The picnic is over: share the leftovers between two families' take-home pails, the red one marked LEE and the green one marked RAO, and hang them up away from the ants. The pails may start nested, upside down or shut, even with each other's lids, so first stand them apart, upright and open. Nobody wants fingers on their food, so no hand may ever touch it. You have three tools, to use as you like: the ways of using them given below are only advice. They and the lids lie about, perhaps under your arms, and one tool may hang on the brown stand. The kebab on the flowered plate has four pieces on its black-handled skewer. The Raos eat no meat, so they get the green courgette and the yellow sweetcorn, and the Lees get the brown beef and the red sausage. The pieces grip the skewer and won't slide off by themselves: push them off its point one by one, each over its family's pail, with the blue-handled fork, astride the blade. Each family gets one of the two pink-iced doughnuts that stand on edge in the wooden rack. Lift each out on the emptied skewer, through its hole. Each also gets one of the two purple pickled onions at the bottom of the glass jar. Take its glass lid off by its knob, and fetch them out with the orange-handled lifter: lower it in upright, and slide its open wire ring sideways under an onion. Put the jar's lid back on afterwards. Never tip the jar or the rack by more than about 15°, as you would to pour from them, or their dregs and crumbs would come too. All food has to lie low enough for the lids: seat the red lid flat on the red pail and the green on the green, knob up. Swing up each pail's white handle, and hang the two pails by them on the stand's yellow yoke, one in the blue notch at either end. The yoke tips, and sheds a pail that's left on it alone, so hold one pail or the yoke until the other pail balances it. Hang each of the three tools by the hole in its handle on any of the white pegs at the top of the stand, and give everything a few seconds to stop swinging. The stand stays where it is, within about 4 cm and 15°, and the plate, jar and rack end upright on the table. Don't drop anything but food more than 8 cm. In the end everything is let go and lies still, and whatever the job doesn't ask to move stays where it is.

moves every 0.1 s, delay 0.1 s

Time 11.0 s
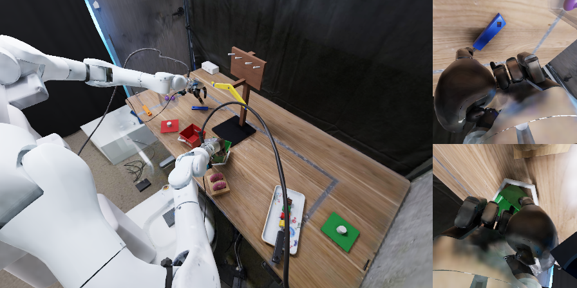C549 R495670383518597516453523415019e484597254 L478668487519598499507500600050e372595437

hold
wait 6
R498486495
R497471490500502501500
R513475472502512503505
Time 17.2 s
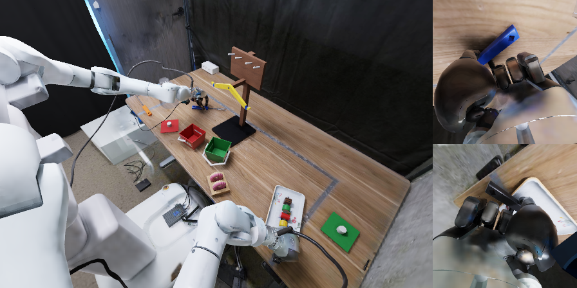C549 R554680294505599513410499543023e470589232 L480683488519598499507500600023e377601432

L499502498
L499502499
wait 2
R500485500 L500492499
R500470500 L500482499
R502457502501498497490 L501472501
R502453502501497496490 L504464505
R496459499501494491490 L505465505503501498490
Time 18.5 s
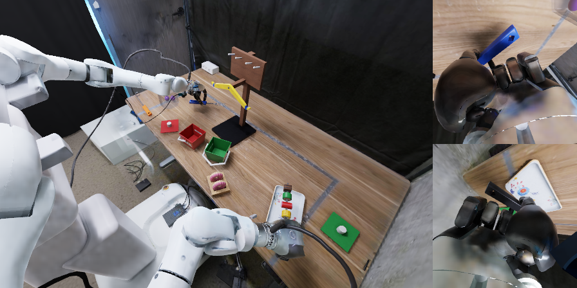C549 R551653294525595517406519528023e457578219 L477670485517598498513500599023e370594438

R479463506500481478490 L484478487505517500490
R475467512499480478490 L482479485505517500490
R474472515498481478490 L483479486506517500490
R473475520497480478490 L483479487506518500490
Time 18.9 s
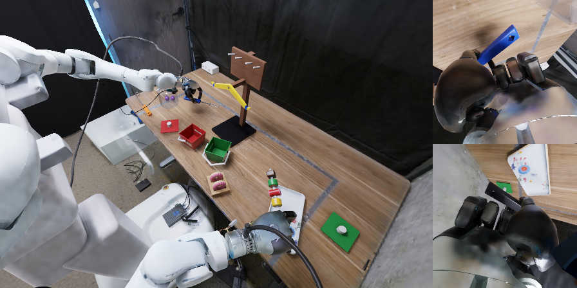C549 R543637298549583527414551502023e443570210 L469663480516599500535495593023e353586442

R473478522496480478490 L482479487505518500490
R472481524496480478490 L482478488506517499490
R472482528496480478490 L483478488506517499490
R472485529495482480490 L484479487505517500490
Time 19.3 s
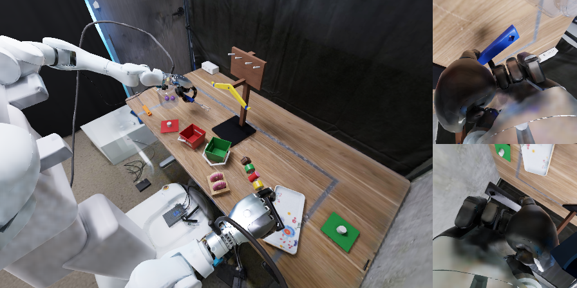C549 R533626308565564540439576477023e441565209 L460657474515599502558490581023e338576443

R474487529494483481490e506506503 L485480489505516500490
R478490526495486484490e502509503 L489482492505513499490
R484492521497490487490 L492484495504510499490
R488493517498492490490 L495486497503507499490
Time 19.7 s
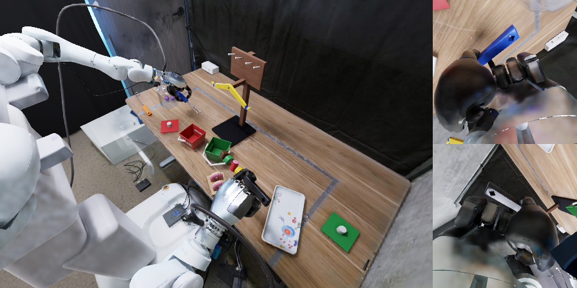C549 R523621319569550551467586460023e444567210 L453653469514599504573487567023e329568440

R489494515498493491490 L497486500503506498490
R490495514498494492490e501507502 L497484503504506498490
R489495516498494492490e499509502 L497484503504506499490
R488494518497493490490 L496484501504506499490
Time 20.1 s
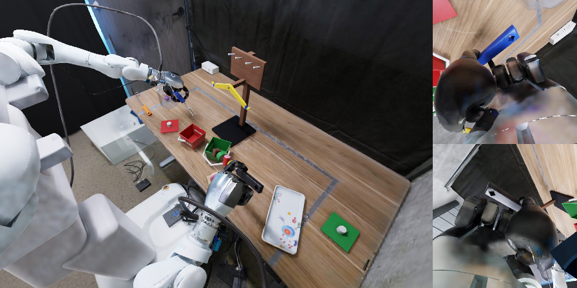C549 R518619326570543557483587455023e447568212 L449651466514599504579487559023e323569437

R486494521497492489490 L495484500504507498490
R484493525496491488490 L493483499504508499490
R482494527496491487490e511508507 L492482499504509499490
R478493533495489484490e513511509 L496484501504507498490e490506492
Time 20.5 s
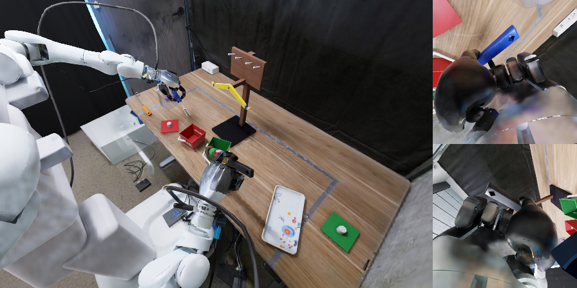C549 R512617335569535563503586449023e452570214 L445648463513599505586486550023e319569434

R475494538494488482490 L499487503503504498490e492514492
R470494548493488479490 L502490504
R466494555492487476490e528513521 L504491504
R463496557492487476490e521520520 L504493504e498519494
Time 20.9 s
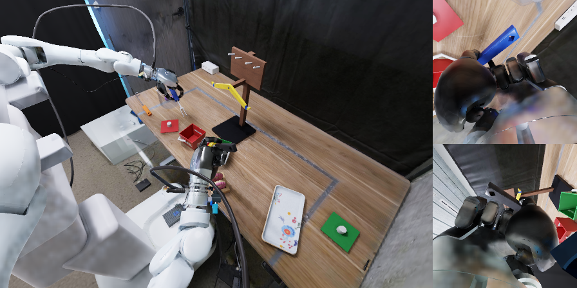C549 R500615353566523572535574443023e461573220 L443646463514599507588485545023e317572431

R466496558493489477490 L504493504e497525492
R465497559494490478490 L505492503
R465498559494491479490e504544521 L505491505
R466501560495492480490e499553526 L502495503e500522492
